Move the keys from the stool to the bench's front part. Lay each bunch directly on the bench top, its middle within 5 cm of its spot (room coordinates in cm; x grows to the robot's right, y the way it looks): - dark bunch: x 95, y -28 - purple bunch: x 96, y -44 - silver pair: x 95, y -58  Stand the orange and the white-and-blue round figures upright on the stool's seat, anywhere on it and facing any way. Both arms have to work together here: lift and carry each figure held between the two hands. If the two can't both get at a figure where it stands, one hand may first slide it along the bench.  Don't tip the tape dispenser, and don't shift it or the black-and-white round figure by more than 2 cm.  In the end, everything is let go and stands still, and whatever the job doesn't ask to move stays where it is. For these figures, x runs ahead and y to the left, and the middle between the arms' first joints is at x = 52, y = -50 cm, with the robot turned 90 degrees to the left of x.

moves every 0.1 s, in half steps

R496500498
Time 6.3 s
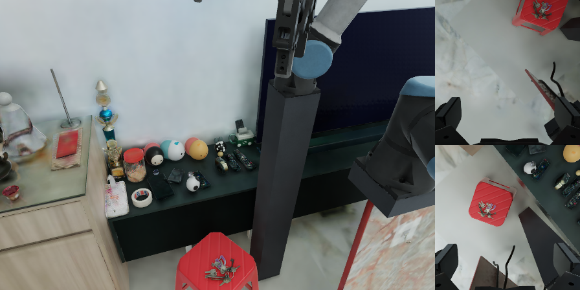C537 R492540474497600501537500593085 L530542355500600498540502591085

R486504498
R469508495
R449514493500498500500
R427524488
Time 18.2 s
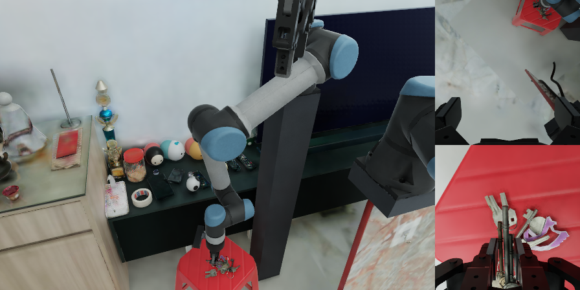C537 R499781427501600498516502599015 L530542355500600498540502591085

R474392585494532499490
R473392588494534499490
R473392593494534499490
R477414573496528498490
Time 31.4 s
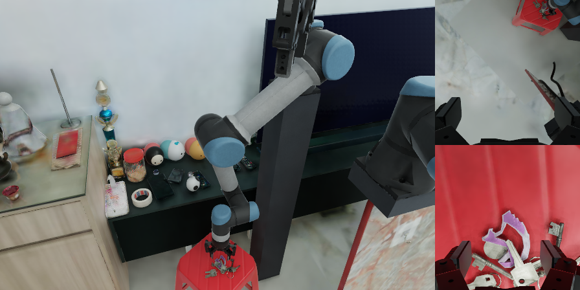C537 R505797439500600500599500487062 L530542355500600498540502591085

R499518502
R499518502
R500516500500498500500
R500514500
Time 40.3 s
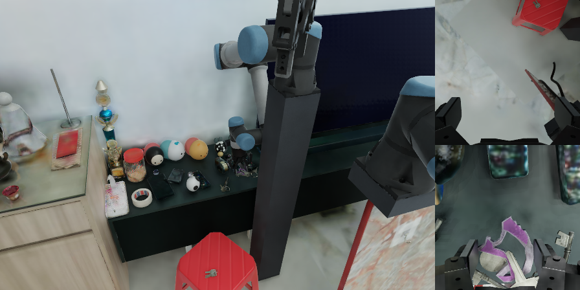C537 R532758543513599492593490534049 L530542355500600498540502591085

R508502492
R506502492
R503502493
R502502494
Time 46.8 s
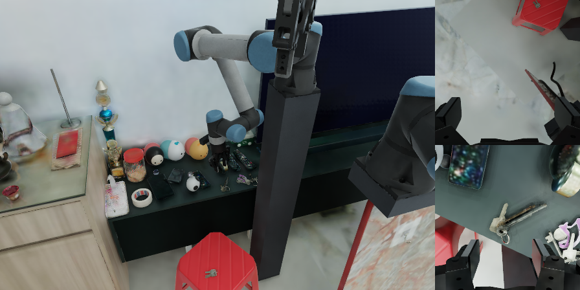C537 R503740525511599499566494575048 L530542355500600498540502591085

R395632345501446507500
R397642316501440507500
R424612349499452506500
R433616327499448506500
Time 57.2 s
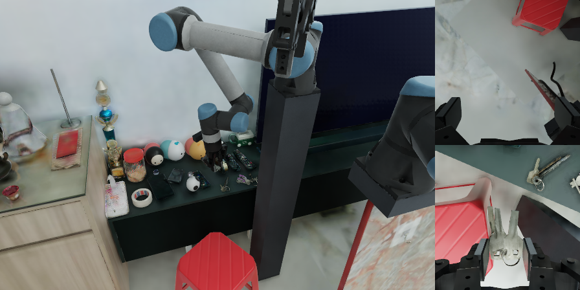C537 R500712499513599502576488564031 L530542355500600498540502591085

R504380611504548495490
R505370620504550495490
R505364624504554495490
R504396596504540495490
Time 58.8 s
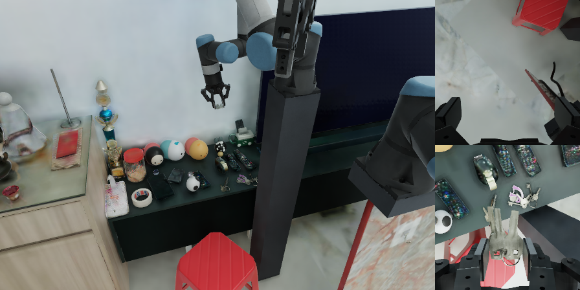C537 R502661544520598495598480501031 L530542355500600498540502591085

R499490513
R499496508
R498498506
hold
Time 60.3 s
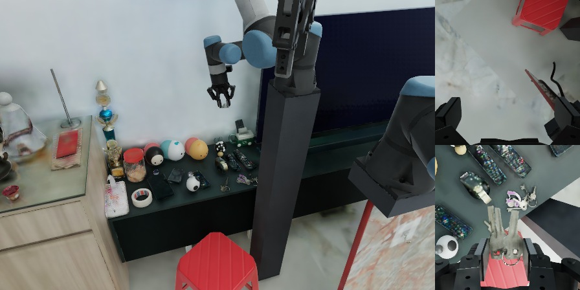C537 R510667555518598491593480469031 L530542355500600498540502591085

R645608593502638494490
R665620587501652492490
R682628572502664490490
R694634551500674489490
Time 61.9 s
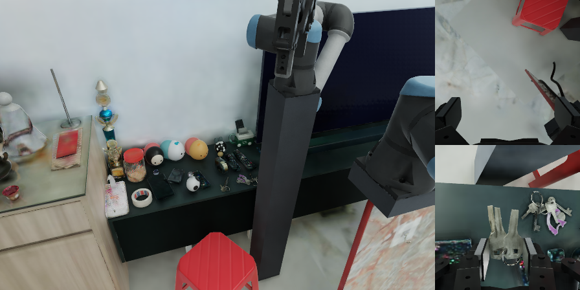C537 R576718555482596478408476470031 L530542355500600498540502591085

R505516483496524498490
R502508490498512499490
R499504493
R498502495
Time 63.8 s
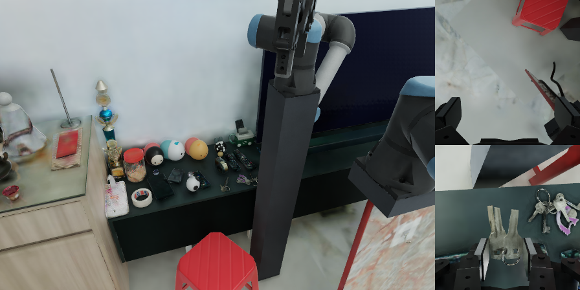C537 R576729554481596479406476478031 L530542355500600498540502591085

R498548499
R498550499
R499550497
R499550497
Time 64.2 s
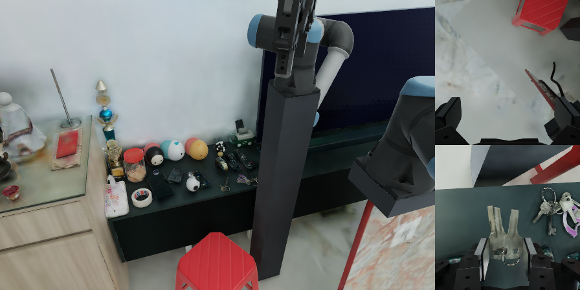C537 R576735554481596479406476477031 L530542355500600498540502591085

R501546498
R500546500
R500546500
R500548500
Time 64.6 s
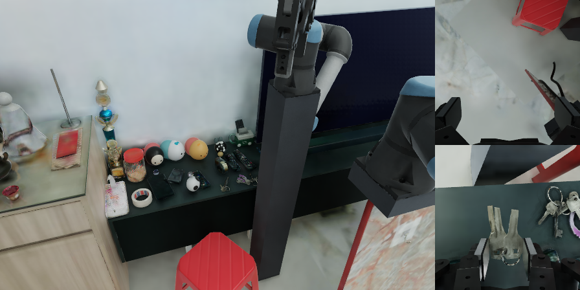C537 R576740554481596479406476477031 L530542355500600498540502591085

R500550500
R501550498
R499550497
R499548497
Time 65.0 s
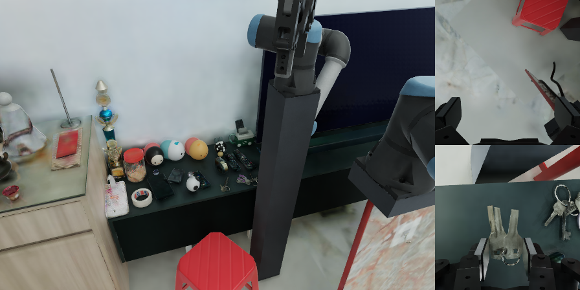C537 R576746554481596479406476477031 L530542355500600498540502591085

R498546499
R500548500
R500548500
R500548500
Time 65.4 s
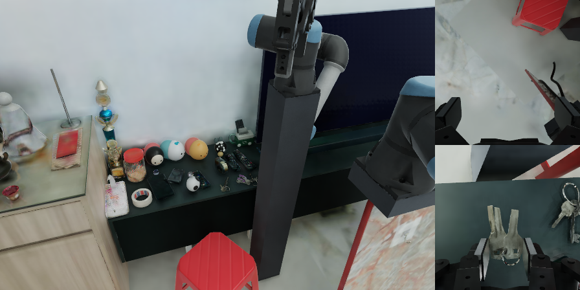C537 R576752554481596479406476477031 L530542355500600498540502591085

R500550500
R499550497
R499546497
R499546497
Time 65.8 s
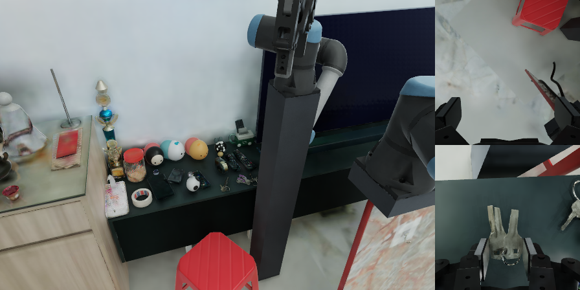C537 R576758554481596479406476477031 L530542355500600498540502591085

R500546500
R500546500
R500536500
R500530500
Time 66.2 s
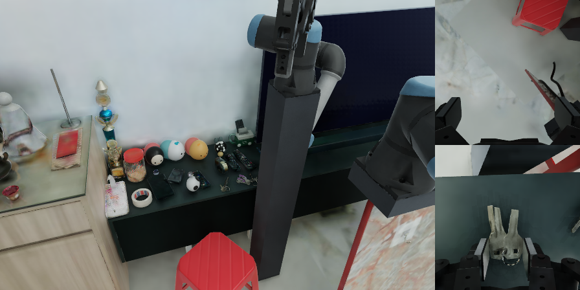C537 R576763554481596479406476477031 L530542355500600498540502591085

R498526499
R499520497
R499516497
R499510497
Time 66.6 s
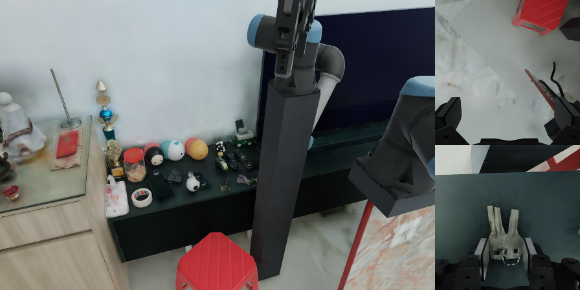C537 R576766554481596479406476477031 L530542355500600498540502591085

R500506500
R500504500499500502514
R500502500499500502514
R500500500499500502514
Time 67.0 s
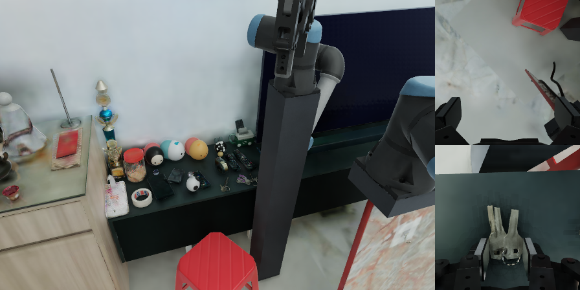C537 R576766554480596478406476477031 L530542355500600498540502591085

R500500500500500500514
R500500500500500500512
hold
hold
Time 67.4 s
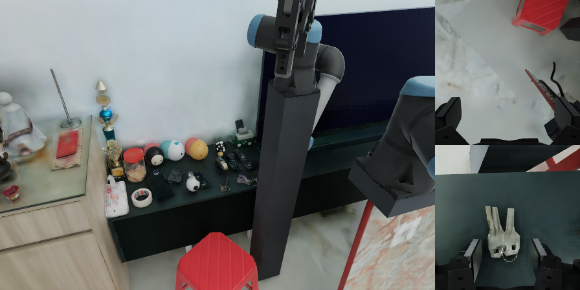C537 R576766554480596478406475477044 L530542355500600498540502591085

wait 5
R500494500
R500488500
R500472500
R500456500
R502416501
R502380501
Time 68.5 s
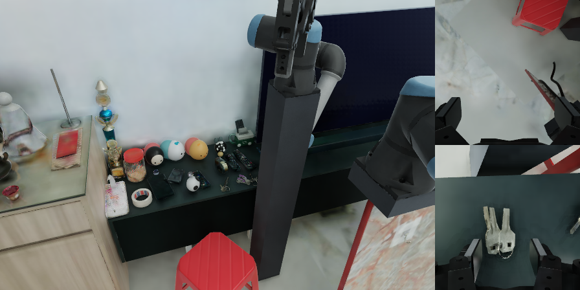C537 R576761554480596478406475477044 L530542355500600498540502591085

R502348501500500500540
R502328501500500500540
R502318501500500500540
R502358501500500500540
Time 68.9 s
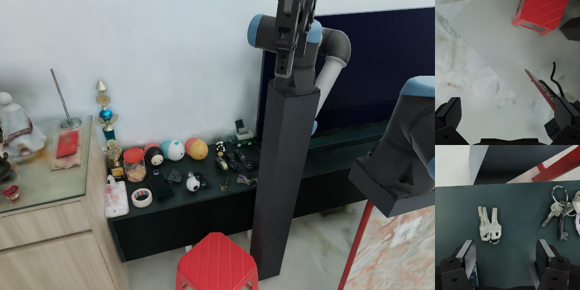C537 R576742554480596478406475477062 L530542355500600498540502591085

R502356501500500500530
R502352501500500500516
R502338501
R499326502
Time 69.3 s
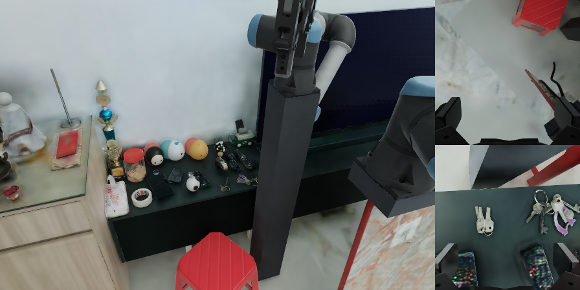C537 R576725554480596478406475477085 L530542355500600498540502591085

R497318503
R497358503
R476362511504496500500
R456364520506494501500
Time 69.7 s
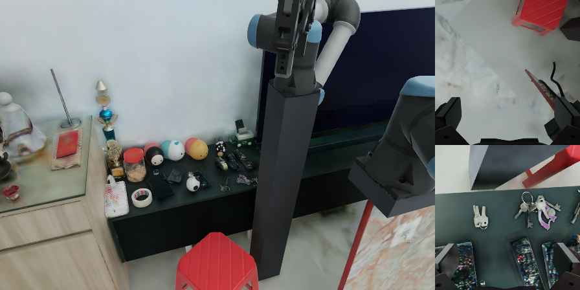C537 R575706554480596478406475477085 L530542355500600498540502591085

R432362532508490501500
R413358541510488502500
R399358548512486503500
R417392536510490502500
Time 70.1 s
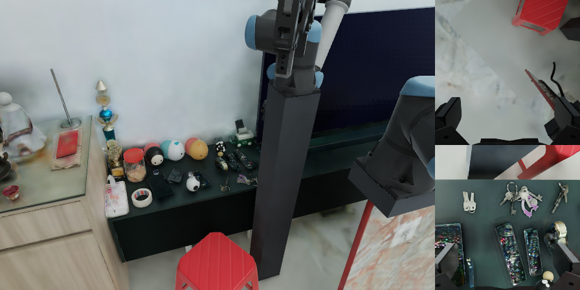C537 R566689559481596482407476472085 L530542355500600498540502591085

R414392537510488502500
R409390539512488503500
R400380544512486503500
R392370547514486504500
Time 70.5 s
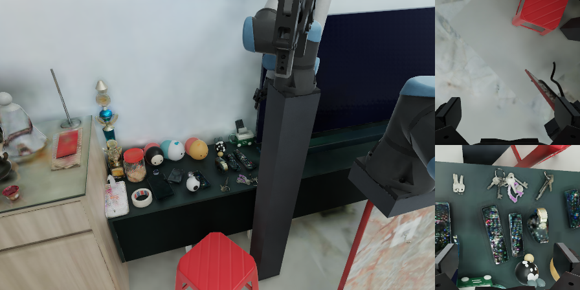C537 R556676564481597485409477466085 L530542355500600498540502591085

R387364549514484504500
R412394536509488504500
R411394535509488504500
R408390536509488504500
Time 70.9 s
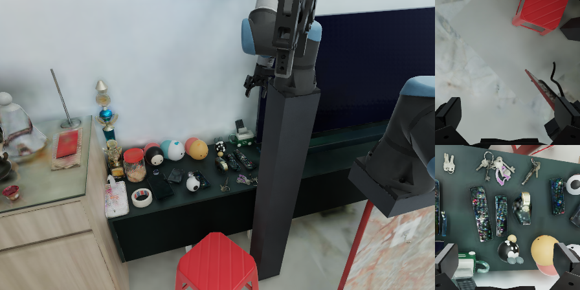C537 R544662570480597489411477460085 L530542355500600498540502591085

R427414527507490503500
R446436520506492502500
R469462511
R484480506
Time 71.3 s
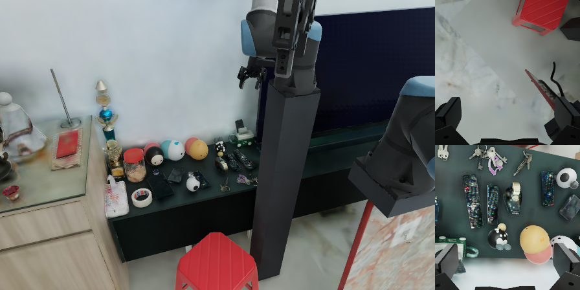C537 R537654573479597491413477456085 L530542355500600498540502591085

R492490503
R495494502
R497496501
hold
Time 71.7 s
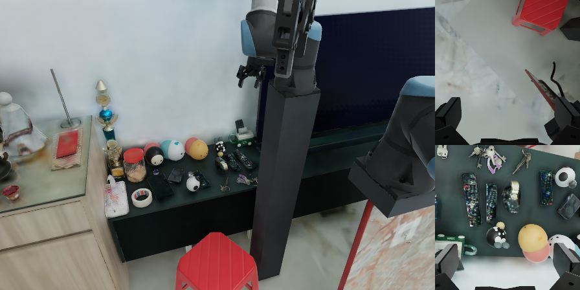C537 R536653573479597491413477455085 L530542355500600498540502591085

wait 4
L495500502
L482500507
L460500517501502503500
L432498532503504503500
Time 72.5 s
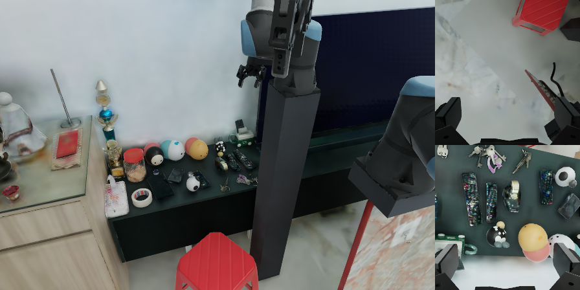C537 R536653573479597491413477455085 L528543356499600499541502591085

L401500547505506504500
L372502564506508507500
L343508585508510508500
L318518604509512508500
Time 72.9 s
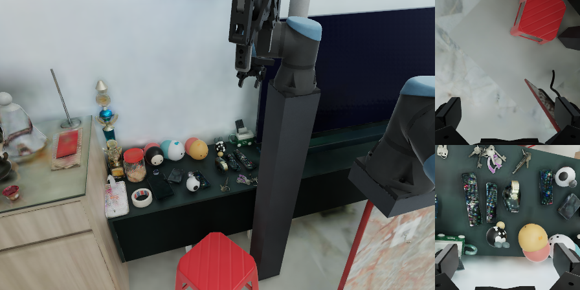C537 R536653573479597491413477456085 L514543363497600501543501590085

L295528627511514509500
L276544649513514510500
L325538622511512509500
L315554640511512509500
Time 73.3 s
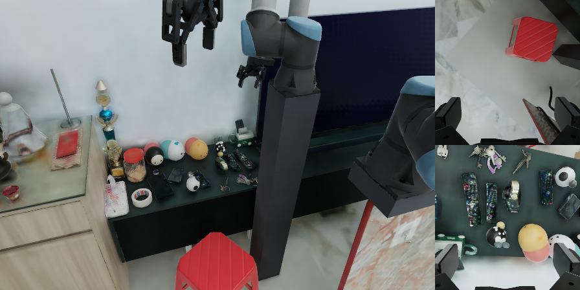C537 R536653573479597491413477455085 L490547378493600506548498588085

L306572662513514510500
L344562633510512507500
L327584663512514507500
L316610693514516508500
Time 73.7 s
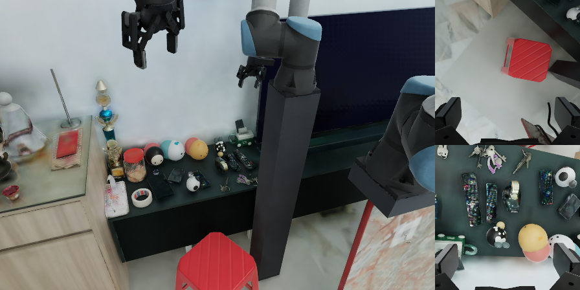C537 R536653573479597491413477455085 L469555395491599511553496585085

L355594659512512507500
L342622693514514508500
L387594645510510507500
L375628683515514506500
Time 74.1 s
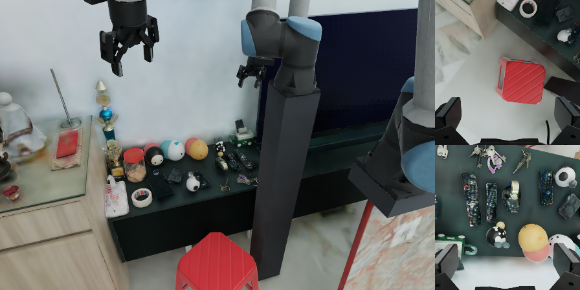C537 R536653573479597491413477455085 L451568416488598516558493581085

L370666720517518507500
L396642686513514506500
L395680718515518506500
L427638663511512505500
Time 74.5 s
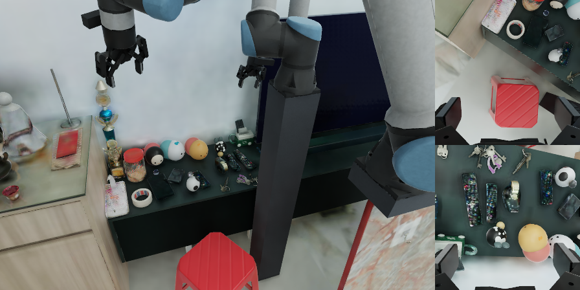C537 R536653573479597491413477455085 L437586439487596523563490577085

L429678698515516506500
L452638651512512503500
L457686690514516504500
L471646647512512503500
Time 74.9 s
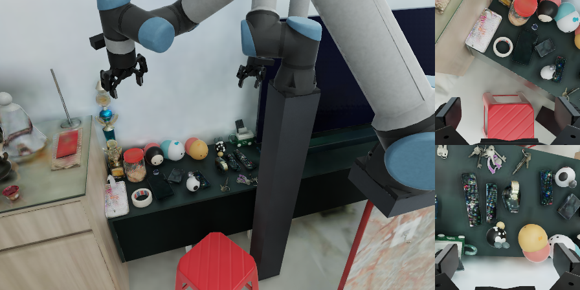C537 R536653573479597491413477455085 L430605460487595529568488573085

L481696684514516504500
L489654641512512503500
L505704674514516504500
L507660634510512502500
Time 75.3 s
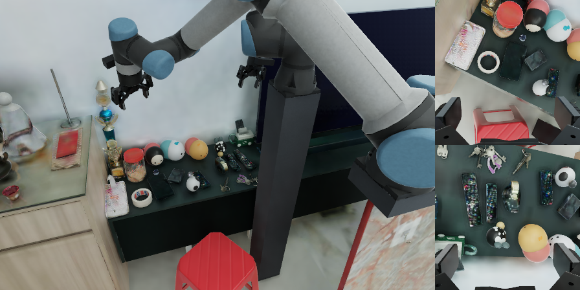C537 R536653573479597491413477455085 L428626479487593534572485568085

L528708662514516502500
L525662624510512502500
L549712650514514502500
L543664612511512500500
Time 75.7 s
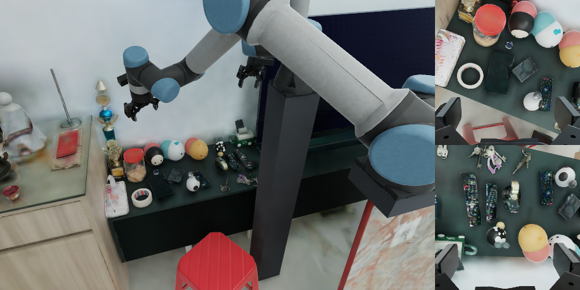C537 R536653573479597491413477455085 L431647496488591540576483563085

L569712632514514502500
L597750642517518501500
L585708615513516501500
L611736616515518500500
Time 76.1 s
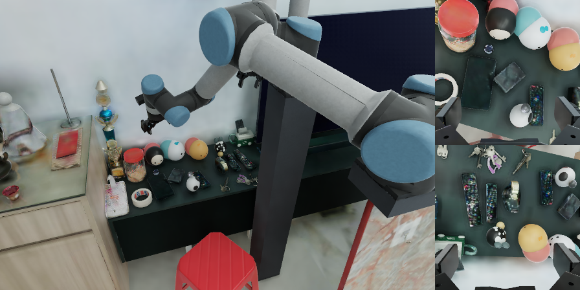C537 R536653573479597491413477455085 L440673512490588546580479557085

L588674579511514500500
L614702580513516499500
L639724576513518499500
L618684560511514500500
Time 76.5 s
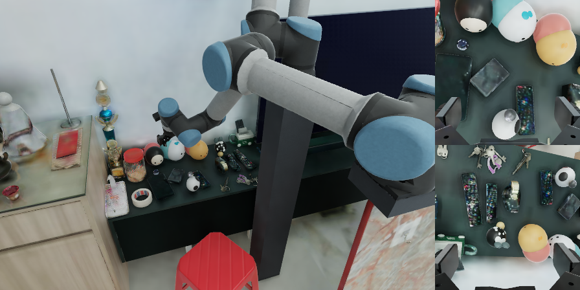C537 R536653573479597491413477455085 L453697522494586551583477550085

L641700552513516499500
L655706541513516499500
L625662528512512498500
L641670517512514498500
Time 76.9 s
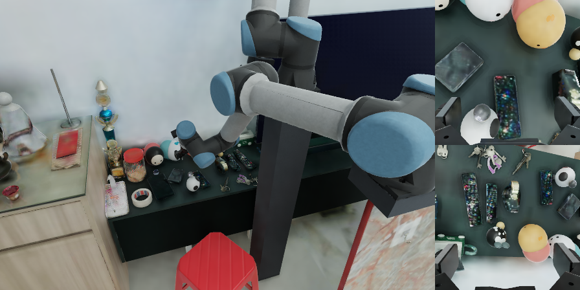C537 R536653573479597491413477455085 L469720527497583555586474544085

L647668507512514498500
L656670498512516498500
L658664488512516498500
L648648481510514498500
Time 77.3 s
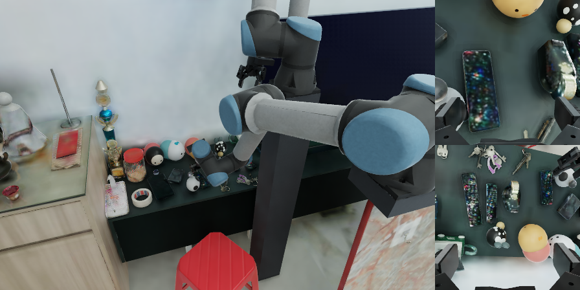C537 R536653573479597491413477455085 L486740528501580559589472537085

L630626478510512498500
L605598478507510499500
L576570481505508498500
L549546487
